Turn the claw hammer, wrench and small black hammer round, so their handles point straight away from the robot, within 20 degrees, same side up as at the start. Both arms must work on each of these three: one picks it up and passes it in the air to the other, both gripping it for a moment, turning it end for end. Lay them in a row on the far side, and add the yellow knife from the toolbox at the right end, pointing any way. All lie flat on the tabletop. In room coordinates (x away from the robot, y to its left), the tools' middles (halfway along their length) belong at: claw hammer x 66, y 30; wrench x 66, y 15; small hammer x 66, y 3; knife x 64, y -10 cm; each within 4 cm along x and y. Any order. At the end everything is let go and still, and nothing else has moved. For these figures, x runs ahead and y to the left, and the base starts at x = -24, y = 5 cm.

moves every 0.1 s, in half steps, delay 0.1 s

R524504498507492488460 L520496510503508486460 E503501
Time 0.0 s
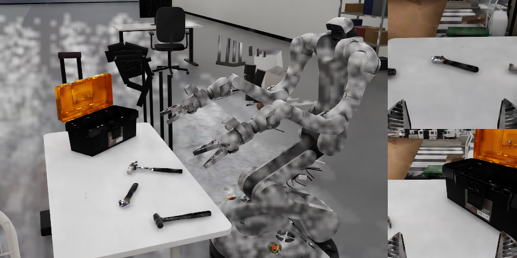C521 R463672748413539471468499595119e615655790 L506680641415545471468500595119e657656681 E500530

R549506499513484477460 L542492518503516474460
R560498499517480472460 L551482519504520467460
R559496503517478472473 L553480518504518467471
R557498508515478476481 L560478512503518469479
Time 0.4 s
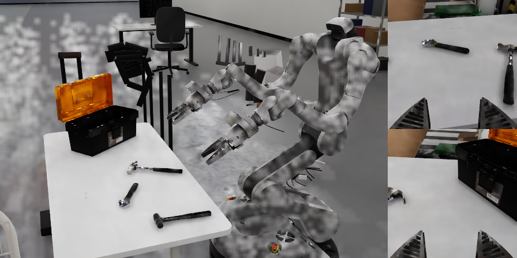C521 R473674747424556465457498590060e609653794 L514680646422560482479501598058e655650673 E500530

R529492509512490485500 L533484504501510479500
R535500520518490479500e401430634 L551488496500512470500e511356350
R554504522524484470500e385396636 L572490495502516460500e504314346
R569504532529478464500e377368635 L588484492503518452500e494284357
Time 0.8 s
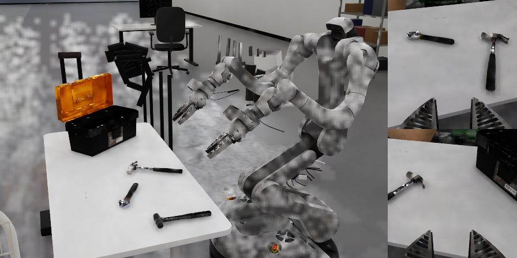C521 R479674743433562461449498586046e599649805 L516678651426566490487501599044e655641659 E500530

R577502546530480460500e382354620 L600480484501514451500e487282380
R576496558531482458500e394346601 L606472473503510452500e486290407
R571490563527490461500e414360577 L601468469503500458500e488326436
R559480560525496469500e434382552 L588462471502494467500e491366460
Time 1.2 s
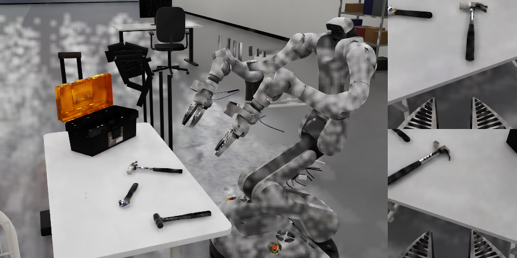C521 R495678739453579461435499576047e584633820 L528679660442582501501500600044e652615643 E500530

R549472546518502479500e459416536 L570464485500488477500e498406476
R537468522511506489500e477446528 L548470499499486487500e504436484
R533476502506508496500 L531478509498486493500
R539484493503508497500 L529484519500486496500
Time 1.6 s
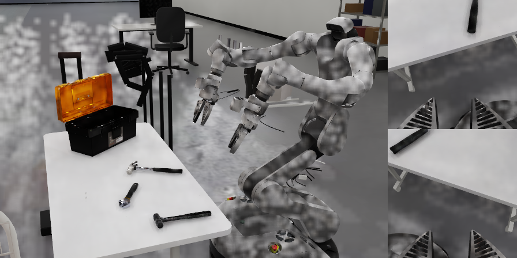C521 R506677745466589469434501575047e577620826 L540676660456590499496499600044e651599638 E500530

R543486493503508497500 L525478518500486496500
R536478494503510499500e486414548 L520470514499486497500e504398495
R531468490502510501500e486408537 L515464516498486499500
R530460483501510503500 L512458519499486502500
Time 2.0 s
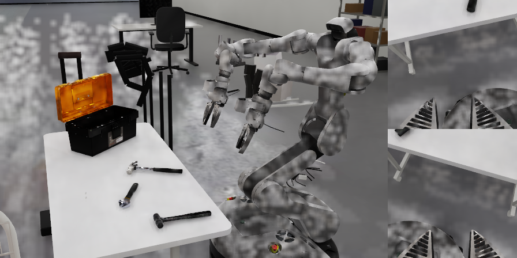C521 R518679744470592475437501578047e575610834 L550679666464593496488499599044e652584636 E500530

R528464483499508502500 L516470521498488499500
R525470486500506500500 L513472518498490499500e493430512
R523482489501506498500e494446500 L503470516500492500500
R508482490 L495476513
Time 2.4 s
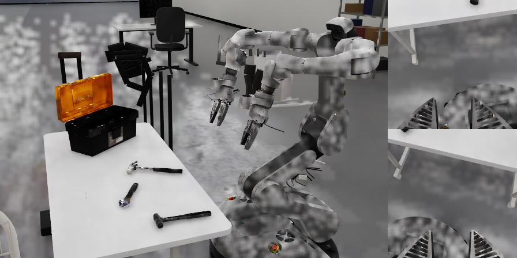C521 R527677742470593478442500581047e574597837 L556676670467594493480500598044e651570637 E500530

R507480486 L496490505
R516492491500502500500 Le496468509
R517498496e496462494 Le493462512
R512492492503502499500e496458494 L487482500
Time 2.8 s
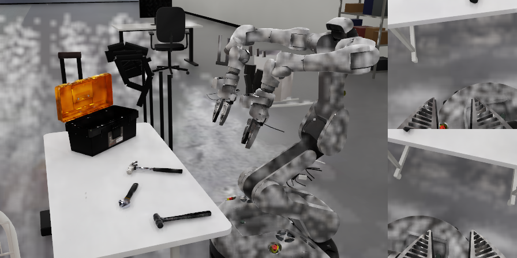C521 R530675741470593479443500582047e573592837 L557676672468595493478500598044e650566639 E500530

R507480486 L490488503
R508488490
R512496496 Le494462515
R511500498e499464497 Le493454519
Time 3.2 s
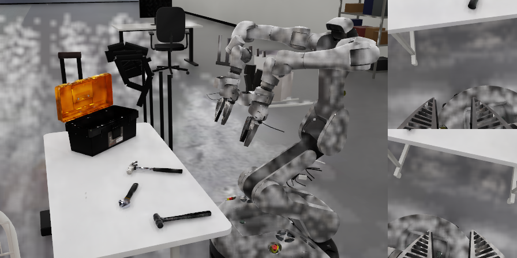C521 R532674740470594481444500583047e572586836 L556675672468594493478500598044e650563640 E500530

R504500500e499464497 L484478498
R493480491 L498496499
R498490493 L505506498
R501498496 L505506498
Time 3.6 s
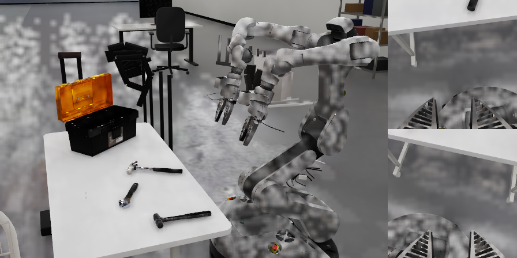C521 R533674740470594481444499583047e572582836 L555673672466594493478500598044e649558641 E500530

R501498496
R501498496
hold
hold
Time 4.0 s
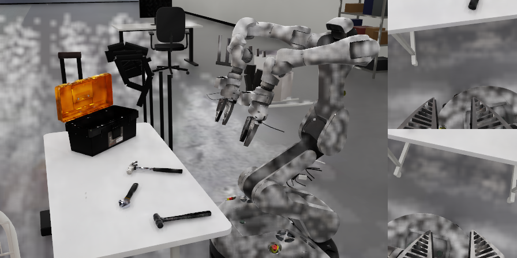C521 R533674740471594481444499583047e572582836 L555673672467594493478500598044e649558641 E500530

hold
B505501501
B510502503
B515503503
B519504503
B521504504
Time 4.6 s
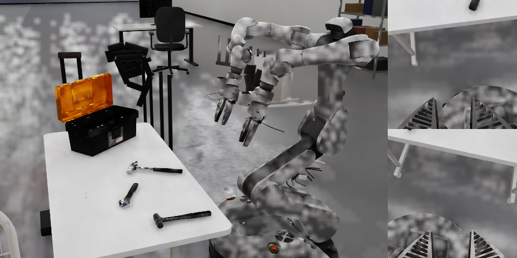C521 R532674739471594481444499583047e571582835 L554673671467594493478500598044e648558641 E500530

B521505504
B521505504
B521505503
B521505503
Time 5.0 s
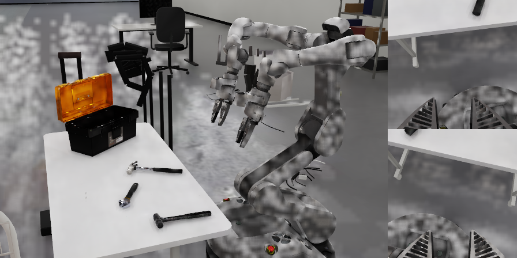C521 R527674736471594481443499582047e566582832 L550673668467594493477500597044e645558639 E500530

B522505503
B522505504
B522505504
B522505504
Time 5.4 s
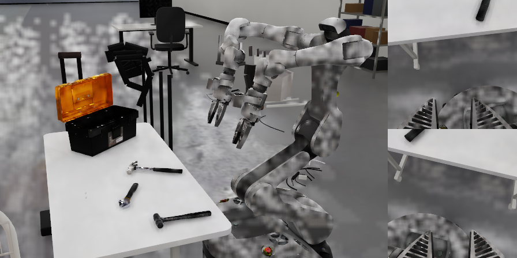C521 R523674733471594480443499582047e561582830 L546673665467594492476500597044e641558637 E500530

B522505504
B522505503
B522505503
B521505503
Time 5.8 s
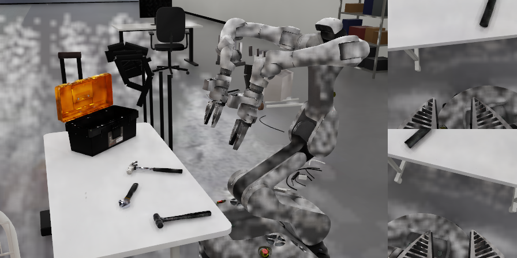C521 R519674730471594480442499582047e555582827 L542673662467594492476500597044e637558634 E500530

B521505504
B521505504
B521505504
B522505503
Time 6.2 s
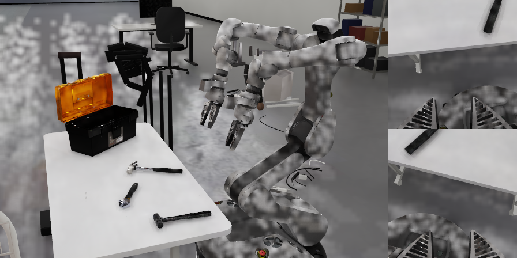C521 R514674727471594480442499581047e550582824 L538673659467594492475500597044e634558632 E500530

B522505503
B522505503
B522505504
B522506504
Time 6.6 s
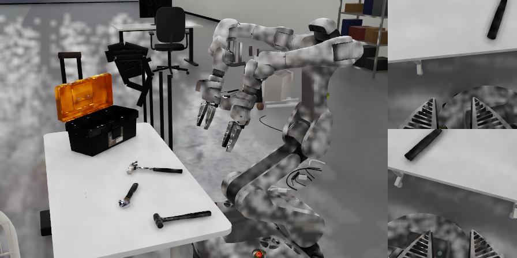C521 R510674724471594480441499581047e546582821 L534673657467594492474500597044e630558630 E500530

B522506504
B522505504
B522505503
B522505503
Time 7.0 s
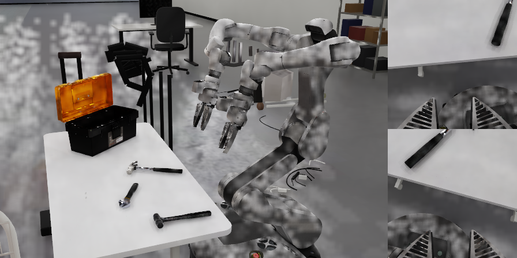C521 R506674720471594480440499580047e540582818 L531673653467594491474500596044e626558627 E500530

B521505504
B521505504
B521505504
B522505504
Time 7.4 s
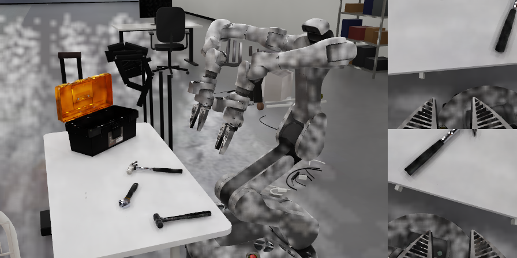C521 R502674717472594479440499580047e535582815 L527673650467594491473500596044e623558625 E500530

B522505503
B522505503
B522505503
B522505504
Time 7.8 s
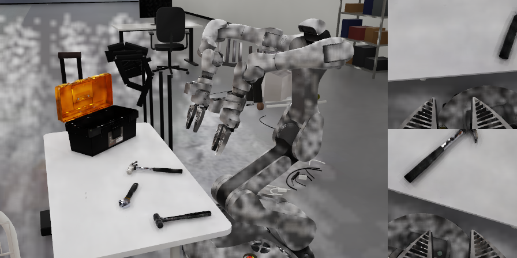C521 R497674714472594479439499580047e531582812 L523673647467594491472500596044e619558623 E500530

B522505504
B522505504
B522505503
B521505503
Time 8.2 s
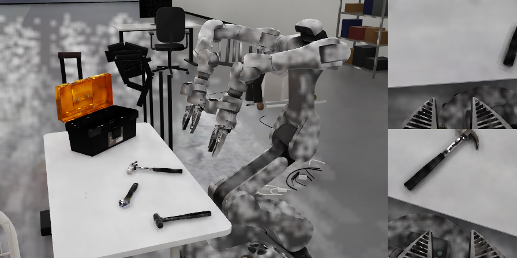C521 R493674710472594479439499579047e526582809 L519673644467594491472500596044e616558620 E500530

B521505503
B521505504
B522505504
B522505504
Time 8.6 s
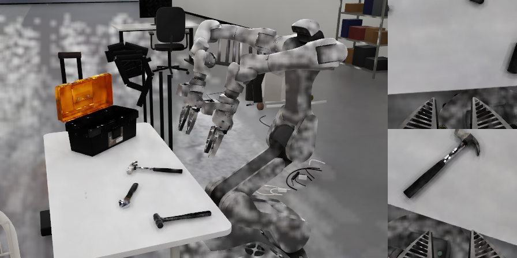C521 R489674707472594479438499579047e521582806 L516673641467594490471500596044e612558618 E500530

B522505503
B522505503
B522505503
B522505504
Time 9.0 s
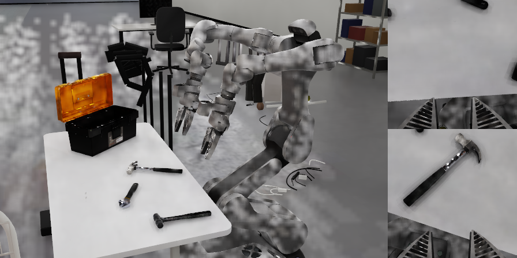C521 R485674704472594479438499578047e516582802 L512673638467594490470500595044e608558615 E500530

B522505504
B522505504
B522505504
B521505503
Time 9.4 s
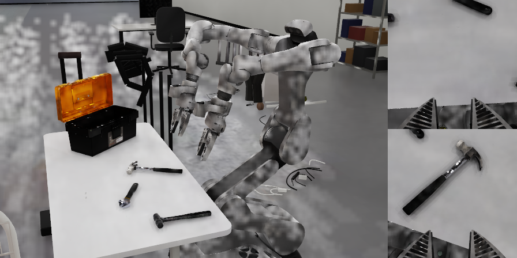C521 R480674700472594478437499578047e511582799 L508673634467594490469500595044e605558613 E500530

B521505503
B521505504
B522505504
B522505504
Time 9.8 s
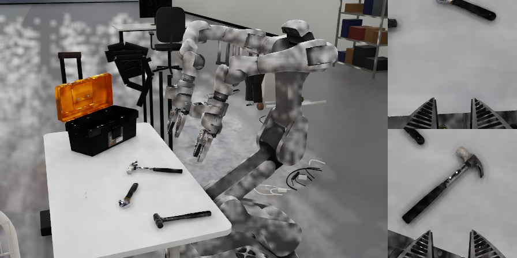C521 R476674697473594478436499577047e506582796 L505673631468594490469500595044e601558610 E500530

B522505503
B522505503
B522505503
B522505504
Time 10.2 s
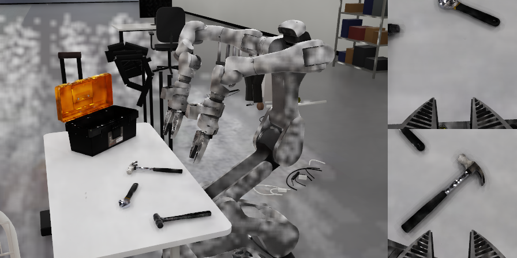C521 R472674693473594478436499577047e501582793 L501673628468594490468500595044e598558608 E500530

B522505504
B522505504
B522505504
B522505503
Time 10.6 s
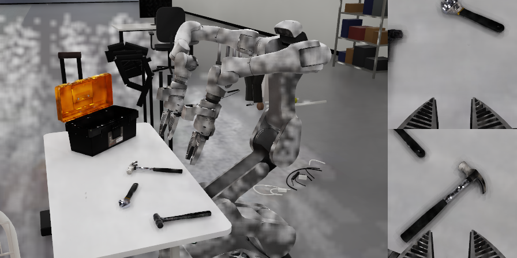C521 R468674690473594478435499576047e496582789 L497673625468594489467500595044e595558605 E500530

B522505503
B521505504
B521505504
B521505504
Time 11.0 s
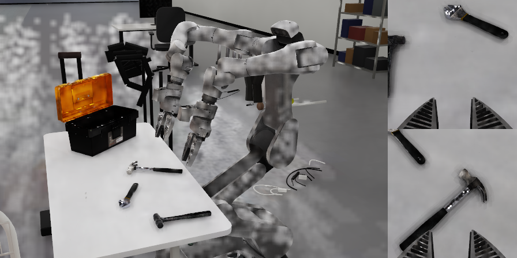C521 R464674686473594478435499576047e492582786 L494673621468594489467500594044e591558602 E500530

B522505503
B522505503
B522505503
B522505504
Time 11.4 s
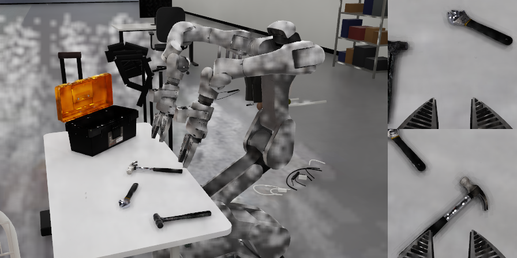C521 R460674683473594477434499575047e487582783 L490673618468594489466500594044e588558600 E500530

B522505504
B522505504
B522505503
B522505503
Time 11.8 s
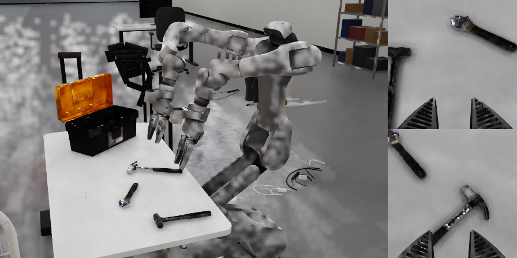C521 R457674679473594477434499575047e483582780 L487673615468594489465500594044e585558597 E500530

B522505504
B522505504
B522505504
B517504502
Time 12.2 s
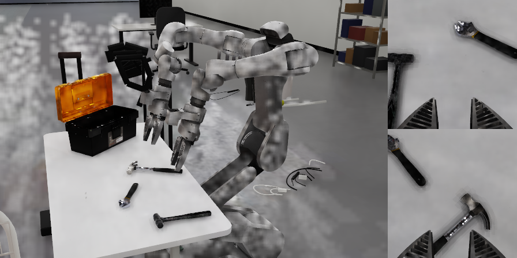C521 R452674675474594477433499574047e478582776 L483673611468594488465500594044e581558594 E500530

B512503501
B507503501
hold
hold
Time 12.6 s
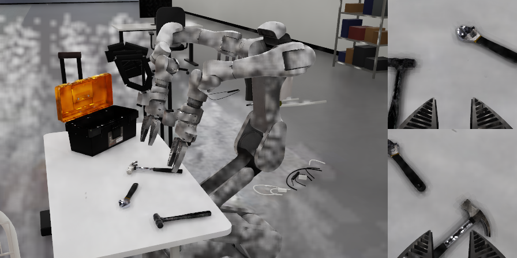C521 R450674673474594477433499574047e475582773 L481673609468594488464500593044e579558593 E500530

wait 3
R494510474500496500500
R489522446498490499500
R490524447500488500500
R492528448500486500500e495484447
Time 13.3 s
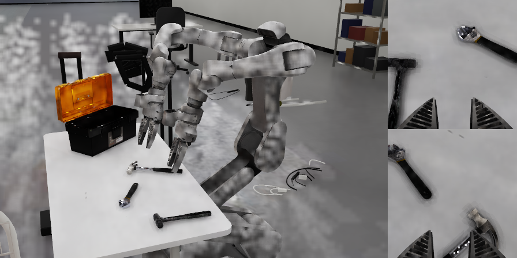C521 R448676666475593475431500572047e474582768 L481673609468594488464500593044e579558592 E500530

R488528439499484502500e496484441
R482514445500486504500
R489520446499484502500
R491530441500482500500
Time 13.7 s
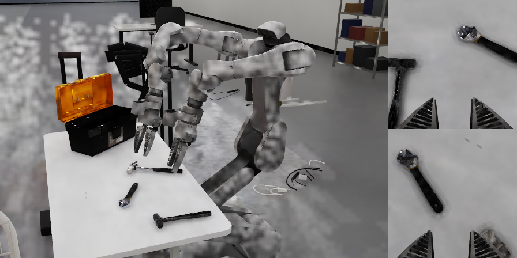C521 R446680656476593472425501566047e473581759 L481673609468594488464500593044e579558592 E500530

R494526456500486500500
R495526454500484500500
R490528444499480502500
R491530441499478502500
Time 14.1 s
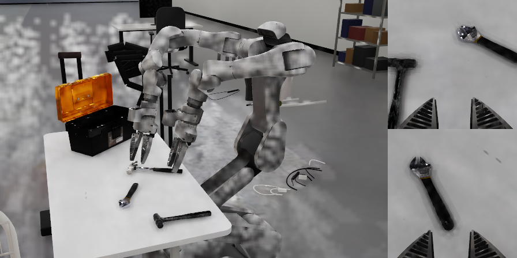C521 R442684644479592467417501556047e473584748 L481673609468594488464500593044e579558592 E500530

R496530445499478502500
R496528450500476500500
R495528454500476500500
R494526460499476502500
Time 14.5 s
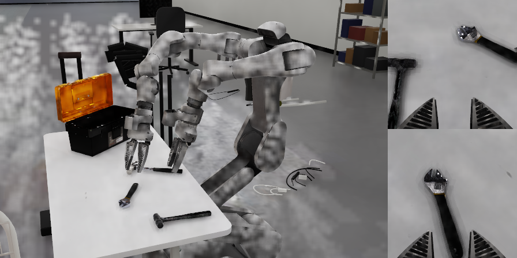C521 R440688632484591462409501542047e476588737 L481673609468594488464500593044e579558592 E500530

R495526463499476502500
R496522466497478501500
R495518468497480501500
R497516480499486502500
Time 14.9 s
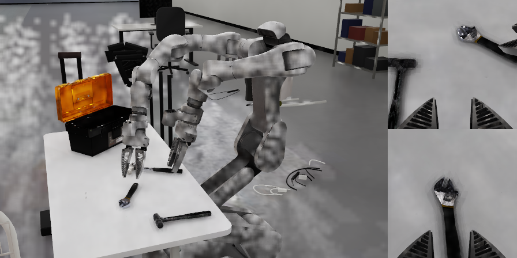C521 R439692624490590458403501526047e479591730 L481673609468594488464500593044e579558592 E500530

R497516485499488502500
R497518489500490500500
R497518489500492500500
R500512496
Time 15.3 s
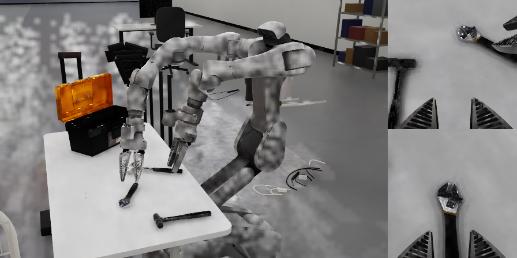C521 R438694621493590457402501518047e481593726 L481673609468594488464500593044e579558592 E500530

R500514500
R499518502
R499522502500498500500
R498520504
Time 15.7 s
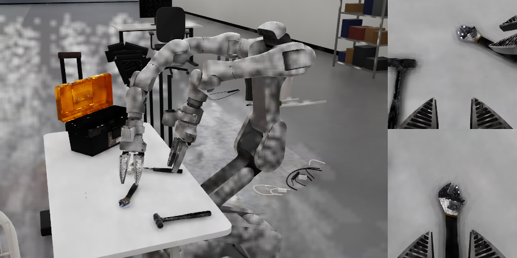C521 R438696620493590456401501517047e482595724 L481673609468594488464500593044e579558592 E500530

R498514504
R500508504
R500506504
R498506504
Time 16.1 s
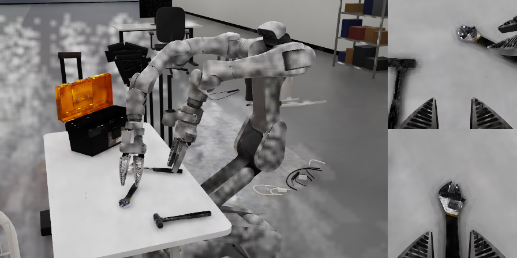C521 R439698620494590456401501516047e482596724 L481673609468594488464500593044e579558592 E500530

R495504504
R495504504
R498504504
R499504502
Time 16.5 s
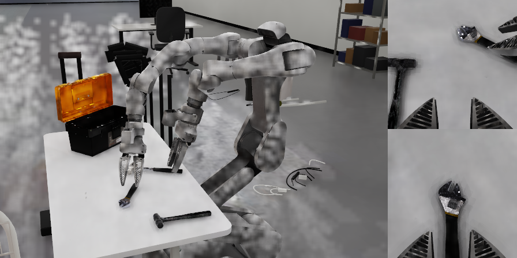C521 R438698620494590456401501516047e482596724 L481673609468594488464500593044e579558592 E500530

hold
hold
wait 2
R500506500500498500500
R501512498
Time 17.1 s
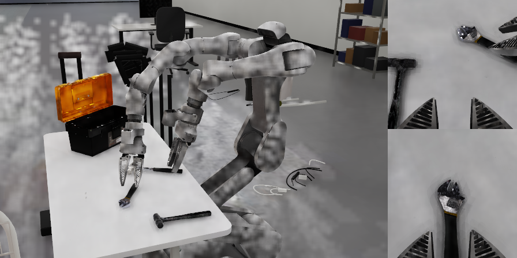C521 R438698620494590456401501516047e482596724 L481673609468594488464500593044e579558592 E500530

R501514498501498503500
R501514498
R501514498
R501514498
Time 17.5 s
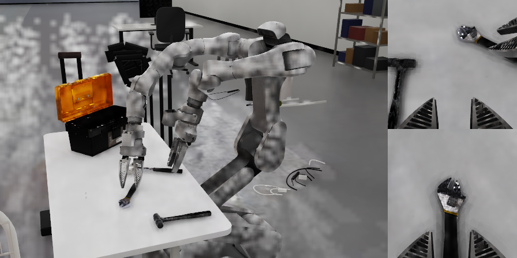C521 R438701620493590456401500515047e482598724 L481673609468594488464500593044e579558592 E500530

R500514500
R500514500
R502514501
R503514499
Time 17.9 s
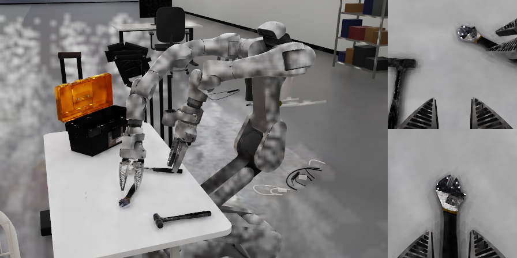C521 R438704620493590456401499515047e483600723 L481673609468594488464500593044e579558592 E500530

R501514498
R500512500
R502510501
R502508501
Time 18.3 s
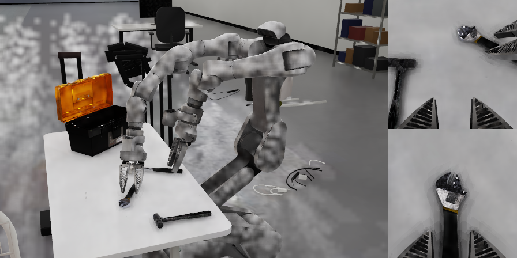C521 R438706620493590456401499515047e484601723 L481673609468594488464500593044e579558592 E500530

R500506500
R498506499
R501506498
R503506499
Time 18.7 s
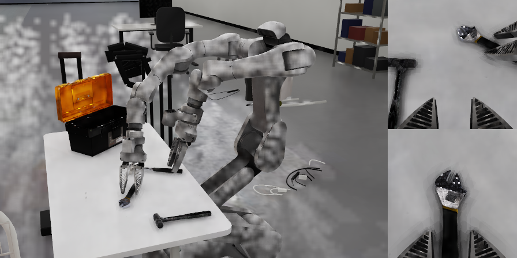C521 R438707620493590456401499515047e484602722 L481673609468594488464500593044e579558592 E500530

R502506501
R500500500
hold
R499500502
R499500502
R500498500500500500460
R500498500500500500460
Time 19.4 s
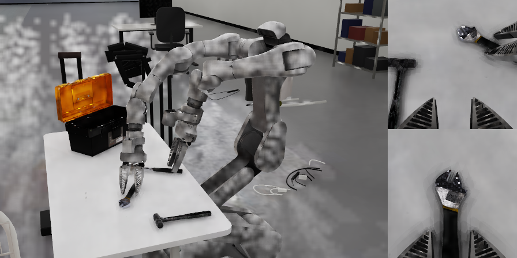C521 R438707620493590456401500515038e484602722 L481673609468594488464500593044e579558592 E500530

R499500502500500500472
R499500502500500500480
R499500502500500500480
R499500502500500500480
